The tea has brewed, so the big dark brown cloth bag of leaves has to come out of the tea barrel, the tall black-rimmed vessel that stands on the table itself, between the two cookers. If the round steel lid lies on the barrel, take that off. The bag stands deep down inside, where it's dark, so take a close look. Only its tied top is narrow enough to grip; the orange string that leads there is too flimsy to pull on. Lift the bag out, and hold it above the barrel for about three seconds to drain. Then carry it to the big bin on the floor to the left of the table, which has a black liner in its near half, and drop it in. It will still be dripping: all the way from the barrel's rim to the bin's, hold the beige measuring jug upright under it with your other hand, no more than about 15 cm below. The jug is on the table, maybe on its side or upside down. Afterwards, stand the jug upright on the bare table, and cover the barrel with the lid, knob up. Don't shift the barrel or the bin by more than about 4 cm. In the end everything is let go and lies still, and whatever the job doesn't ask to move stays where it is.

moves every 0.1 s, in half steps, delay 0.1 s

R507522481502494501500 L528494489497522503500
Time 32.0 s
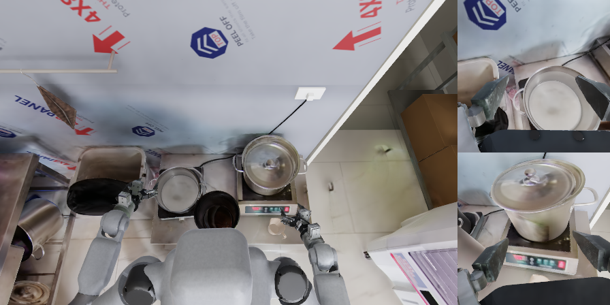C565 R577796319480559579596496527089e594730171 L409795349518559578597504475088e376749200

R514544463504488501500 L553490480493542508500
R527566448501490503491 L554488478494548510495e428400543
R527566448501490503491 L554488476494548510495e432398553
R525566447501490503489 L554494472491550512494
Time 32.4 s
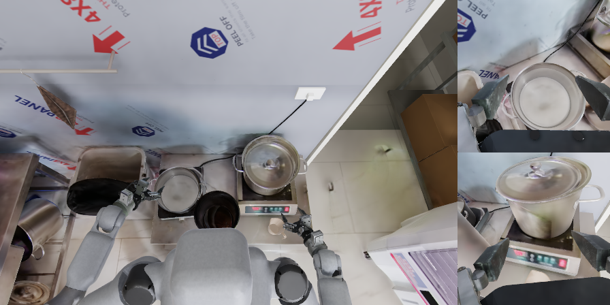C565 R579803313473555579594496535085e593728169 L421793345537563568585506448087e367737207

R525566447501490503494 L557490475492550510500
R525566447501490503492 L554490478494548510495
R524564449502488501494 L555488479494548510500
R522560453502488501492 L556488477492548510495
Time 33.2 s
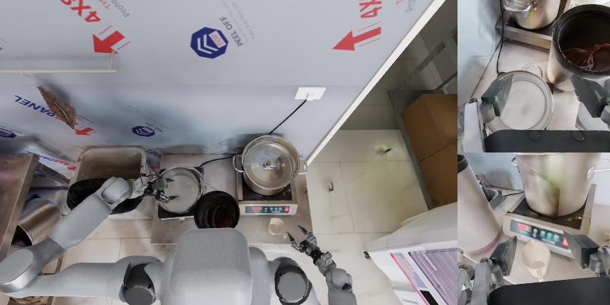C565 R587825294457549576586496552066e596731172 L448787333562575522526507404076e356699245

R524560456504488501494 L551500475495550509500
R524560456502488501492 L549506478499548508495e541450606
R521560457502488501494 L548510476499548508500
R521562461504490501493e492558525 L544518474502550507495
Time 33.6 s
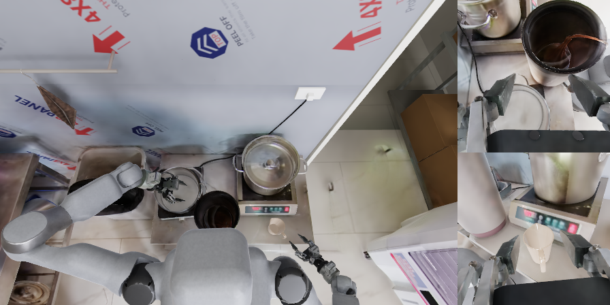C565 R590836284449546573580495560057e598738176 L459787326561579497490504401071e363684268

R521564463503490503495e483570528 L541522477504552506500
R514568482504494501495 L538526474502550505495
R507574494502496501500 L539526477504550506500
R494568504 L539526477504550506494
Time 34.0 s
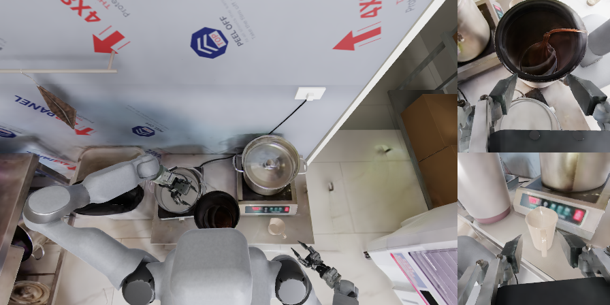C565 R593849278443543570575494565051e596749182 L467792320553582477453506412066e374679286

R491562512e466568532 L540524475504550506500
R490548515e458562525 L539526477505550504495
R496536522504506501500 L542526475503550503500
R499524515 L542526475502550505495
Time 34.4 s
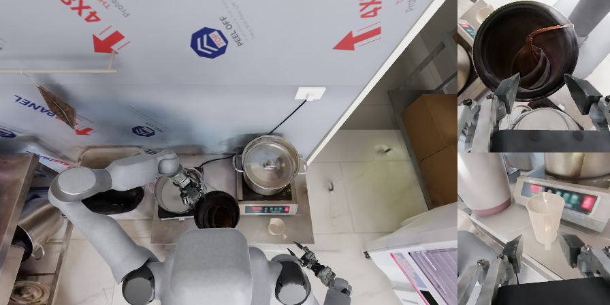C565 R591861279442543569575495566050e592760188 L474797314539584463424506435061e388678302

R497518507 L541524477505552504500
R497510503 L541524477505552504495
R497504501e478518502 L542524475505550504500
Re476518501 L538522478505546504495
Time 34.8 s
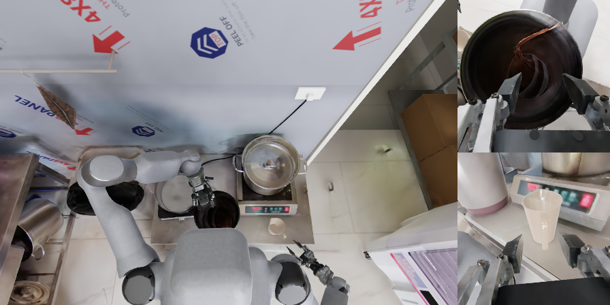C565 R590863280442543569575494566050e590764190 L481802308519587454405504468056e404680314

R504500506 L534520479503542503500e558534533
R503500503 L529518486503534503500e539542526
L529514486502526501500
L521508491502518501500
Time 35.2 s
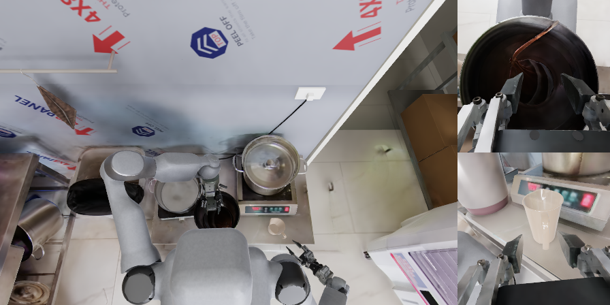C565 R590863280442542570575494566050e588766190 L487806305504588453400502496052e416686320

L511506494500512500500e505532508
Re489508502 L505504498500506500500e492530505
Re489508502 L507502498
R503498503
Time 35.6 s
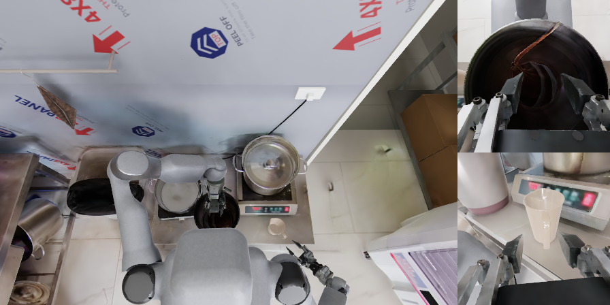C565 R590864280442543570575494566050e587766190 L489807303500588453400502504052e418690322

hold
hold
hold
hold
hold
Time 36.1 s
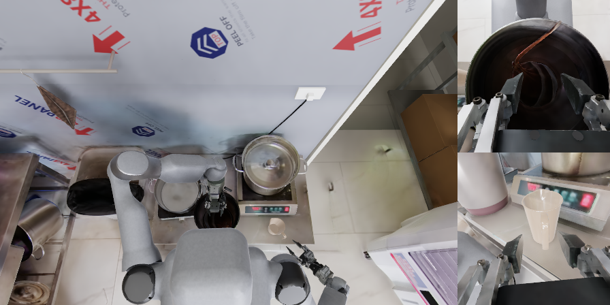C565 R591863280442542570575494565050e586767191 L489807303500588453400502504052e418691322

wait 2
R494516515500502500500 L507528498500488496500
R489530528500506500500 L515556495497474490500
R483534538500508500500 L514570491494468489500
R481534538499508502500 L514570491494468489500e454572491
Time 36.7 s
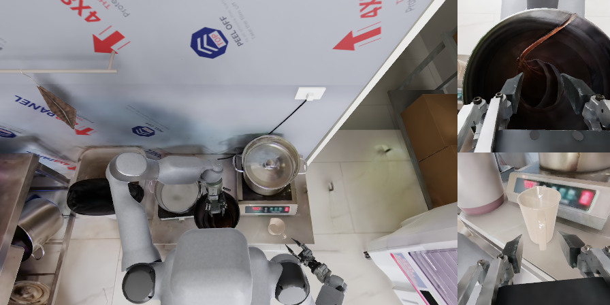C565 R590867284445543571577494564050e585769193 L492814303510588453401507492052e414696322

R479528539 L516570491496468488500e456572487
R475526537e475530525 L519568490494468487500
R478516528e476524518 L518566486495472490500
R489506522 L517570483497476492500
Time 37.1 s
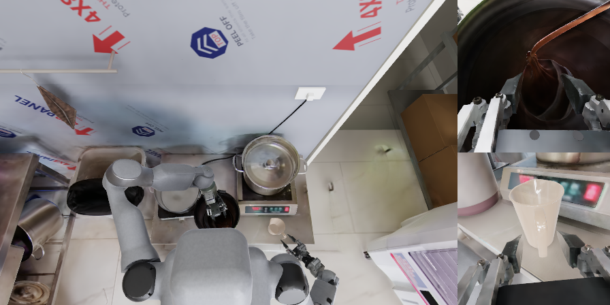C565 R585873290446543572578495562050e582774197 L496828302528585456406515469052e407709320

R496502509 L514554482496484494500
R498502506 L515552478496492499500e526520510
R498502506 L521556474e543516517
R498502506 L519556469
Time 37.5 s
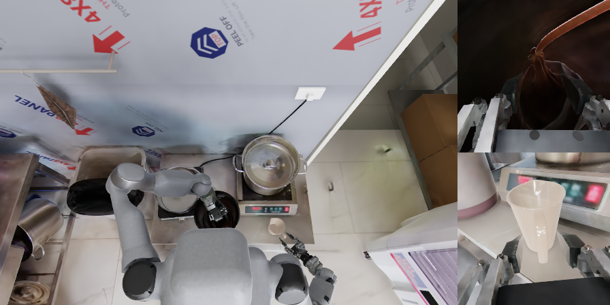C565 R584874292446543573579495562050e580776199 L501840299536583457410518460052e408717320

R496502505 L514548475
R495504502 L514538482
R495502502500500500460 L509520488501498498460e519504505
R497500501500500500460 L500508496501498498460e511492504
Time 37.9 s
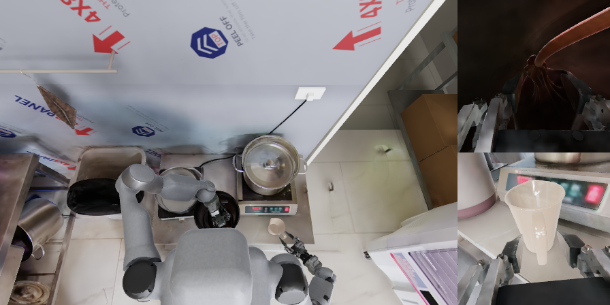C565 R584874293446543573579495561045e580776199 L504848294535583457410517459047e414722321

R498500499500500500461 L496500500499500502460
R498500499500500500480 L499500502499500502470
R497500501500500500486 L499500504500500500472
R497500501500500500486 L499500504500500500473
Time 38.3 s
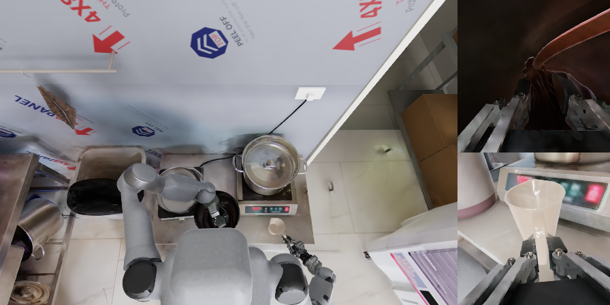C565 R584874293446543573579495561015e580776199 L504849293536583457410517459029e415721322

R498500499500500500486 L499500504500500500473
R500454500 L499470504500496500490
R501406498 L500438506500494500490
R505382498 L504418506501492498490
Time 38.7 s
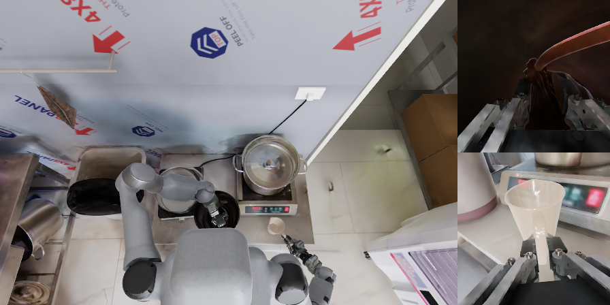C565 R583869294446543573579496561015e579774195 L503846295536583458411517457027e413719321

R503382497 L509414505501488498474
R501382498 L503408508499482497475
R501382498 L506400513499476497476
R501382496 L502398516501472498490e449430472
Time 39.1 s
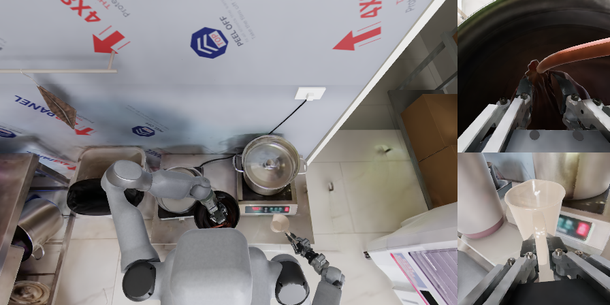C565 R584846294447543573579496561015e579762182 L503829298541583463417517446026e405707319

R501382496 L502396518501470498490e447432466
R500384496e515428456 L497400520501468498490
R499384497e520426460 L495406519501468498490
R490388503500490496490 L495406518501466498490
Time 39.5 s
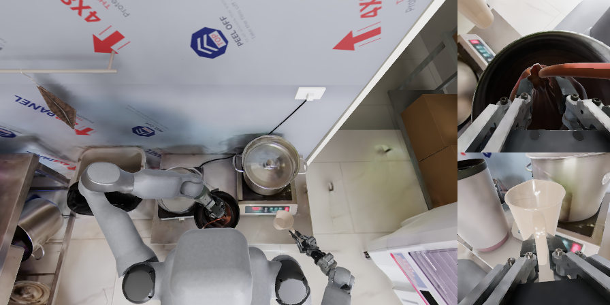C565 R584822294447542573580496560015e580750173 L503810302548584474433516428025e393695311

R482388512501486496490 L497406518501466496490
R462394526501478498490 L498404516503468497490
R448404534501470498490 L496404516503466497490
R444428539503466497490 L498410510503470497490
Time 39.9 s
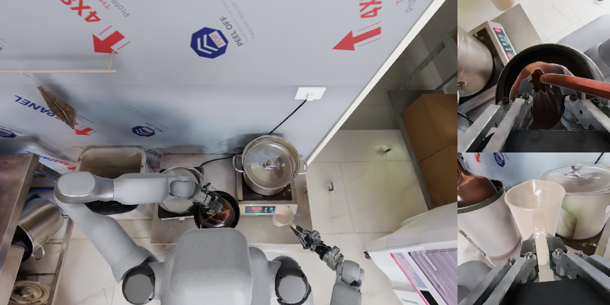C565 R578801297439543567572496569015e587741171 L501792307553584487454516412024e382687300

R447454537503468497490 L500420506503474497490
R457468535500474500490e571490549 L501436503501480498490
R452472535500474500490e575488557 L501434503501482498490
R450478534501472498490 L501426503503478499490e487458461
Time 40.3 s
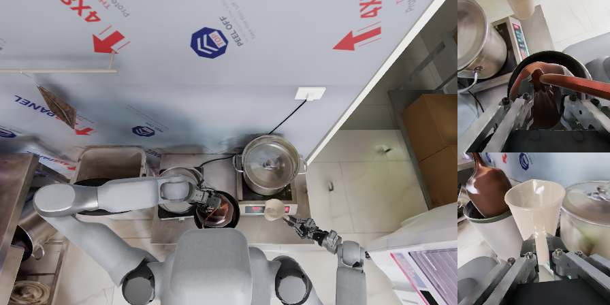C565 R568792304427543553557495582015e601739180 L500778309555584498473516405023e375682290

R453478533502474501490 L503430503503480497490e494450461
R452478535502472501490 L499434502503482499490
R454480536500472500490e569486582 L497434503502480501490
R457480533501476498490e565478581 L503434503503484499490e500452461
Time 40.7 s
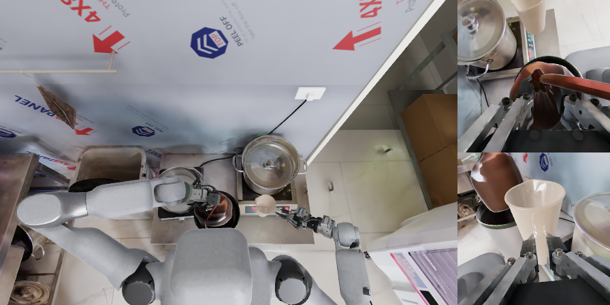C565 R558788310418542538540495591015e613739192 L499765310554584507489516402023e373675283

R476490518501486498490 L504458501503492497490e510448469
R491496507 L499468504504492500490
L498468499500490500490
L504466500501494498490e512458475
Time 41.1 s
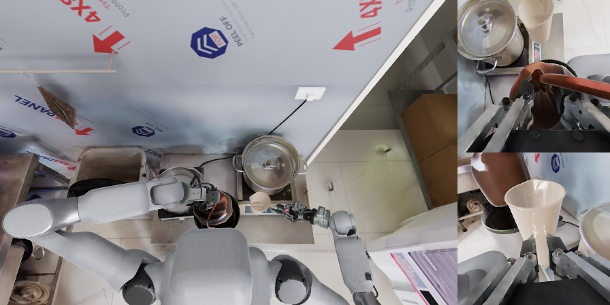C565 R553786313415543531532495594015e620736201 L499756311554584513498517401023e374667277

Re509486505 L505470504503494499490e517450472
Re509484505 L498478506502494501490
R503502499 L499482502502496501490
L503484499500496500490e518462477
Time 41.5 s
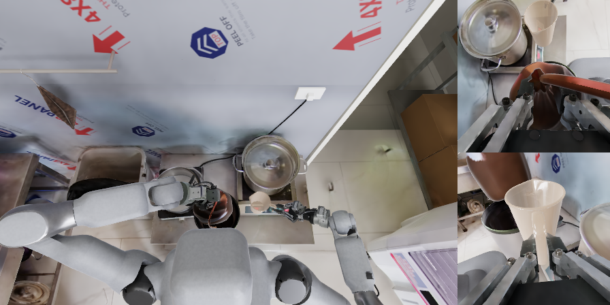C565 R553786313415543531532495595015e621735202 L499751312553583516502517402023e376660272

L504482500501496498490e522450470
L499484504
L499486502500496500490
L503492499e515476484
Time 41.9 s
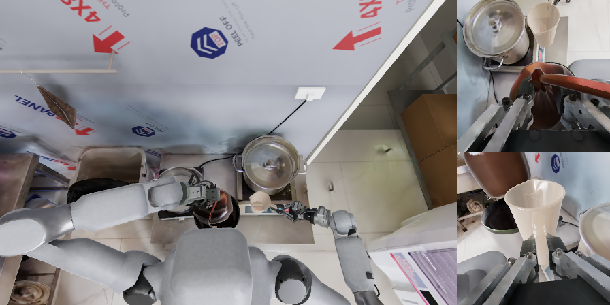C565 R553786313415543531532495595015e621735202 L499749312552583517505517402023e378654268

L504494501e513478488
hold
L503498499
L503498499
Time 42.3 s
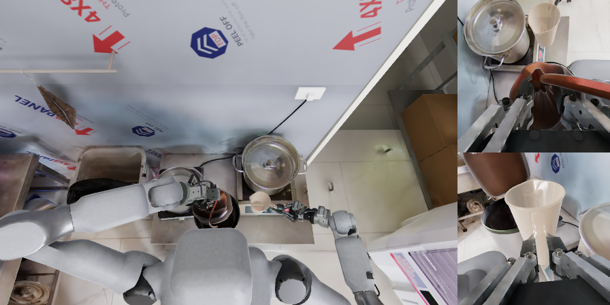C565 R553786313415543531532495595015e621734202 L499748312552584518506517402023e380652267

L503498499
L503498499
hold
hold
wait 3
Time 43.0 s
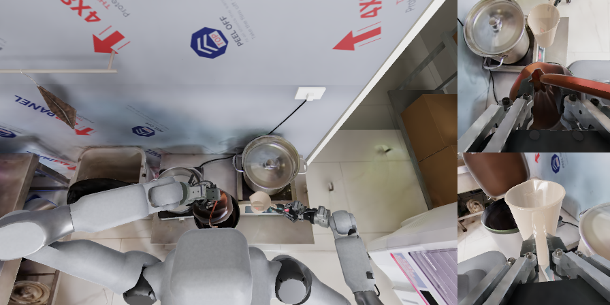C565 R553786313415543531532495595015e621734202 L499748312552583518506517402023e380652267

hold
hold
hold
hold
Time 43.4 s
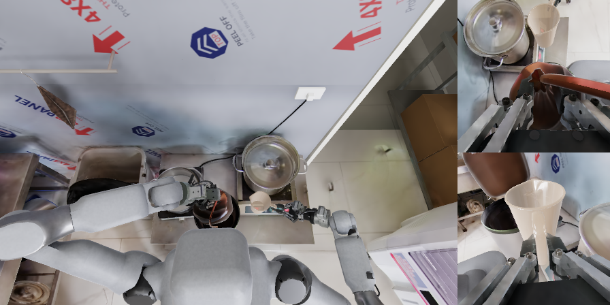C565 R553786313415543531532495595015e621734202 L499748312552583518506517402023e380652267

hold
hold
hold
hold
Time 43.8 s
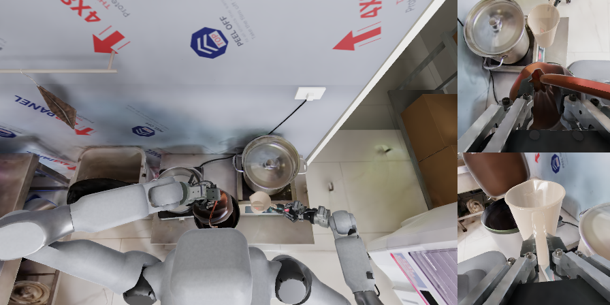C565 R553786313415543531532495595015e621734202 L499748312552583518506517402023e380652267

hold
hold
hold
hold
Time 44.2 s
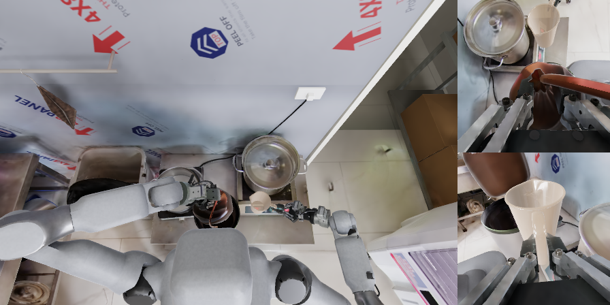C565 R553786313415543531532495595015e621734202 L499748312552583518506517402023e380652267

hold
hold
hold
hold
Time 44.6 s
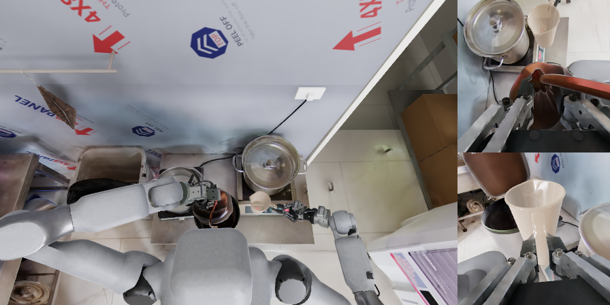C565 R553786313415543531532495595015e621734202 L499748312552583518506517402023e380652267

hold
hold
hold
hold
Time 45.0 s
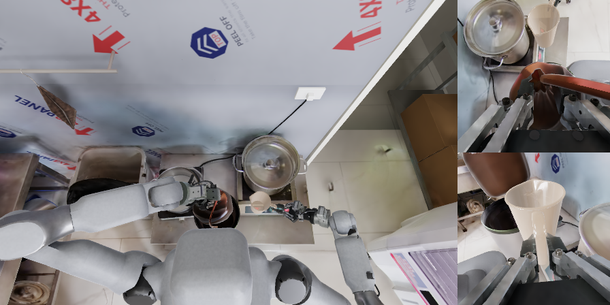C565 R553786313415543531532495595015e621734202 L499748312552583518506517402023e380652267

hold
hold
hold
hold
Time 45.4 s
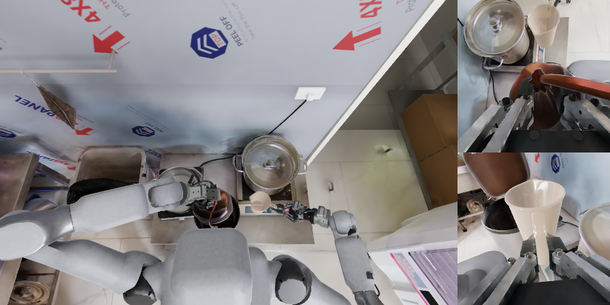C565 R553786313415543531532495595015e621734202 L499748312552583518506517402023e380651265

L502450507501492496490
L503400514502486494490
R479500498 L508374524507484492490e508462417
R456500496 L506376524505482491490e520456415
R419500488499494502490 L500404522504484495490
